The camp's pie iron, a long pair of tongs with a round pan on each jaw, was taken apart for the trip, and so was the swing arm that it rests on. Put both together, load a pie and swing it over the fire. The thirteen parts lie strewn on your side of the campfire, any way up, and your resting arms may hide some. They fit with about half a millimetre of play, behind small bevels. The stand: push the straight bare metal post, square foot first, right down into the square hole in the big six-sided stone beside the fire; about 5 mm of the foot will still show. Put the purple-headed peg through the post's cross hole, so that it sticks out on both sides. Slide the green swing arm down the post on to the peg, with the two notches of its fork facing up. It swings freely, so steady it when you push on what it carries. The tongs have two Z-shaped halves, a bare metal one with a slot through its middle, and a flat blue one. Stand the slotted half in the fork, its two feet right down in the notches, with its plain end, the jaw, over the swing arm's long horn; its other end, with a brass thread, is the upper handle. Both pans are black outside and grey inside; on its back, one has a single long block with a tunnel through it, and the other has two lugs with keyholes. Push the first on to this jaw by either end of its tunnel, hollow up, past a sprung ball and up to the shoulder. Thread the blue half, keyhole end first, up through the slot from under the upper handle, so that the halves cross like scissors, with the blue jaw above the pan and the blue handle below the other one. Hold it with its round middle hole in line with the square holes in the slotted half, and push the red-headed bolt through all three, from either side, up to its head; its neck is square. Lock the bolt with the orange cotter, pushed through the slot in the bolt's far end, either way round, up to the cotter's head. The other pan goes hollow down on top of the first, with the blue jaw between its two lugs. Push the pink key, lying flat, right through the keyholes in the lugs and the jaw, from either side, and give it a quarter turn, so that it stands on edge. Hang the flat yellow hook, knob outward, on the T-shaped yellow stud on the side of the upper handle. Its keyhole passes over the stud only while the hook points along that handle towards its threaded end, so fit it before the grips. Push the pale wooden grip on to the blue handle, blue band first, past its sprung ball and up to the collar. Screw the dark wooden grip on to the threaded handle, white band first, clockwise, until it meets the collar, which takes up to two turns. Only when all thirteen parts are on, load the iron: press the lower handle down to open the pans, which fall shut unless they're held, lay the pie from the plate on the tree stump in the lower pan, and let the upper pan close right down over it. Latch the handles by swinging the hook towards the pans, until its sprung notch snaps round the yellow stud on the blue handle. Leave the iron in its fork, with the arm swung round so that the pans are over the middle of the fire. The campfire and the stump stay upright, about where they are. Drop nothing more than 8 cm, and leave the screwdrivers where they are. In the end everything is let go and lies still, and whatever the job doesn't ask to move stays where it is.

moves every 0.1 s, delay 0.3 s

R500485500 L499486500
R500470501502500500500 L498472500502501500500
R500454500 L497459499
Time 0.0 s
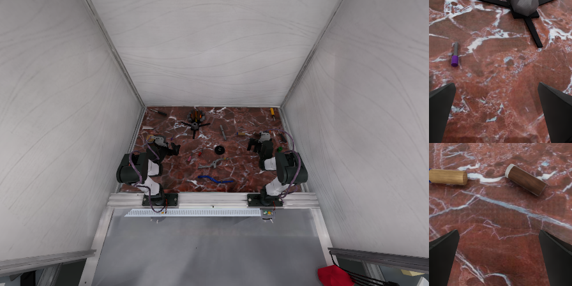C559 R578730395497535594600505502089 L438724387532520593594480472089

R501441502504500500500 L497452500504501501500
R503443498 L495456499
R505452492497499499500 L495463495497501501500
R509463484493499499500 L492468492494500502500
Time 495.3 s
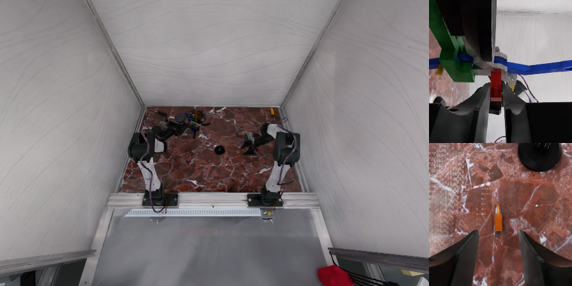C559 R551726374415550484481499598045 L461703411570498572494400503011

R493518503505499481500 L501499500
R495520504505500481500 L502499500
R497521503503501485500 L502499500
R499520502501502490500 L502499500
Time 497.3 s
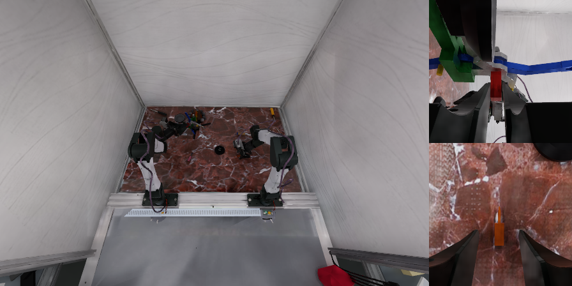C559 R546738372431571486479499598045 L461703411570498571494400503011

R499502501 L502499500
R499502501500500499460 L502499500
R500502501500500499460 L501499500
R501502498499500499468 L502499500
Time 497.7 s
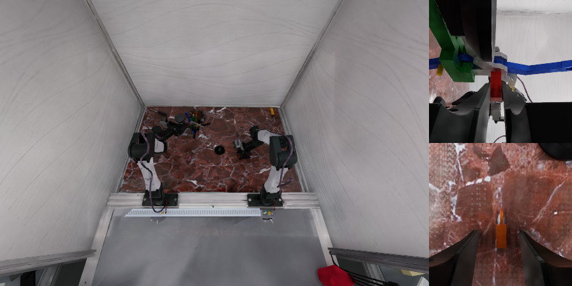C559 R546739372431571485479500598045 L461703411570498571494400503011

R502502496498500499490 L502499500
R502502496498501499490 L502499500
R502502496498501499490 L501499500
R502502496 L501499500
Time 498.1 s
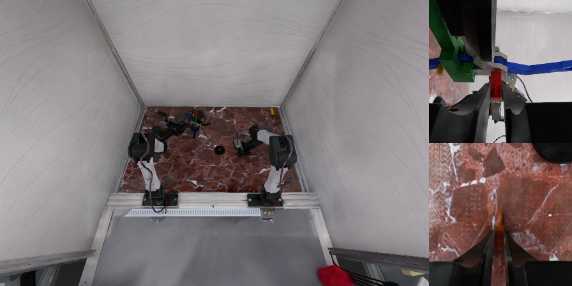C559 R545739373431571486478498598010 L461703411570498571494400503011

R502502496 L502499500
R502502496 L502499500
R502502496 L502499500
R502502496 L502499500
R502502496 L502499500
R502502496 L502499500
R502502496 L501499500
R502502496 L502499500
R502502496 L502499500
R501488500500500499491 L502499500
R501475504502500500491 L502499500
R498465504 L502499500
R493457505503500501491 L502499500
R476450502507501501491 L501499500
R461446498509501501491 L501499500
R453457491507501501491 L502499500
R453472490505503501491 L502499500
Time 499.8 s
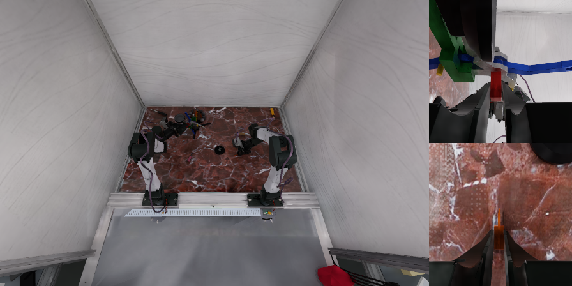C559 R545735373433572484478501597010 L461703411570498571494400503011

R459487490502505501491 L502499500
R460492498502506502491 L501499500
R457490505504506504491
R452486515507506506491 L502499500
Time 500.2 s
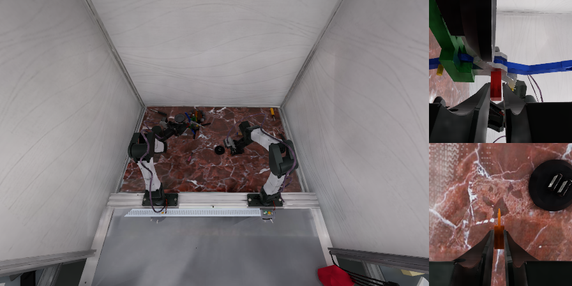C559 R531727368435574483474499597010 L461703411570498571494400503011

R462486517507505507491 L502499500
R460489517506505507491 L502499500
R457490517506505508491 L501499500
R450490516506504508491 L501499500
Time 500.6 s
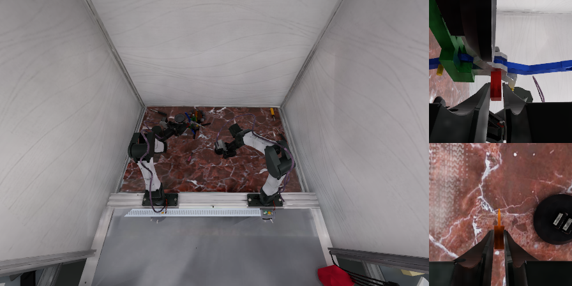C559 R519728364436575483476502597010 L461703411570498571494400503011

R446492515506503509491 L502499500
R446493516506503509491 L502499500
R453493517506503509491 L502499500
R457493516506503510491 L502499500
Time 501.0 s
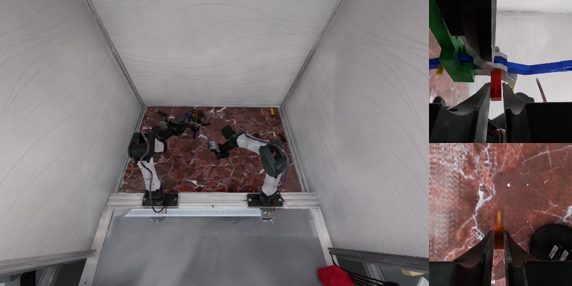C559 R509731363436575484478503598010 L461703411570498571494400503011

R462492516506503510491 L501499500
R469488516506502510491
R477490515506502509491 L502499500
R484490514506501508491 L502499500
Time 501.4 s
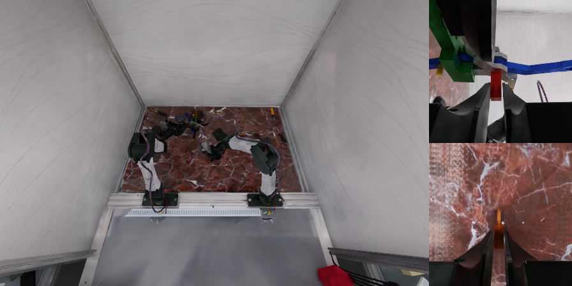C559 R498735363435574483479503598010 L461703411570498571494400503011

R489491512506501507490 L502499500
R491494509505500506490 L501499500
R494496507504500505490 L501499500
R495498505503500505490 L501499500
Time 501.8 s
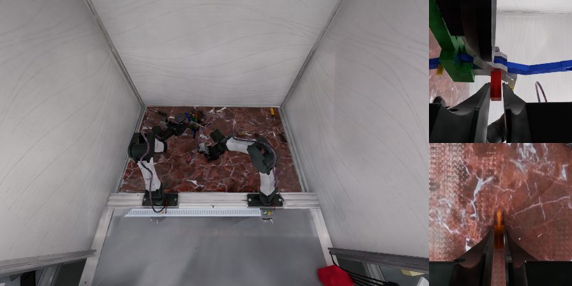C559 R494738364433573485481503598010 L461703411570498571494400503011

R496499504503500505490 L502499500
R496499504503500505490 L502499500
R496498504503500504490 L502499500
R497498503502500503490 L501499500
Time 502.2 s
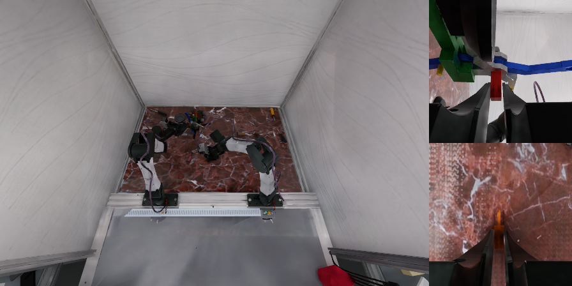C559 R494739364433573485481502598010 L461703411570498571494400503011

R498498503502500503490 L502499500
R498498502502500503490 L502499500
R498498503502500503490
R498498503502499503490
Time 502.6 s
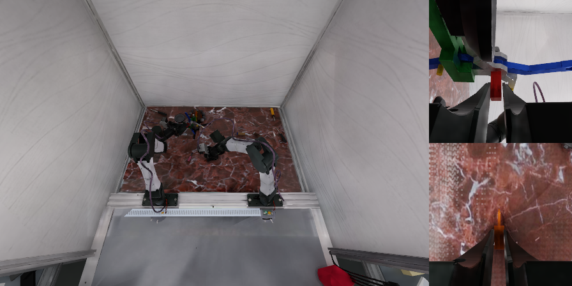C559 R493739364432572486481502598010 L461703411570498571494400503011

R499498502502499502490
R500498501
R500498501
R498495503501500501516
R497492504500500500516 L501499500
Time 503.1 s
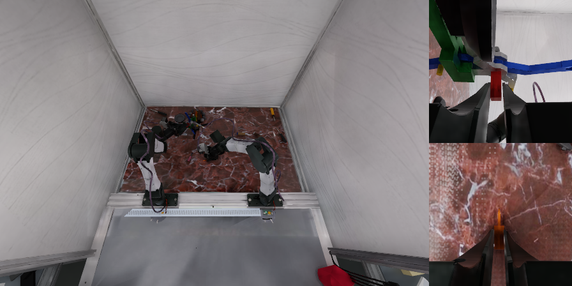C559 R493739364431571486481501598010 L461703411570498571494400503011

R497492504500500500515
R497492505 L502499500
R498495504 L502499500
R499497503 L501499500
R500500502
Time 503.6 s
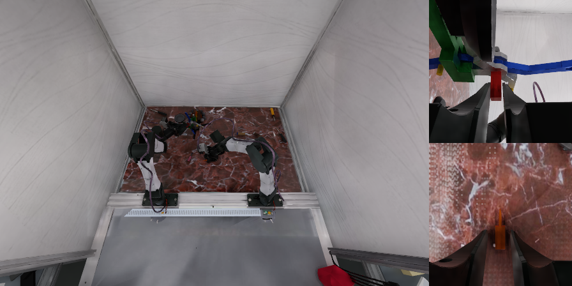C559 R493739364431571486481502598025 L461703411570498571494400503011

R501501501 L502499500
L502499500
L502499500
L501499500
hold
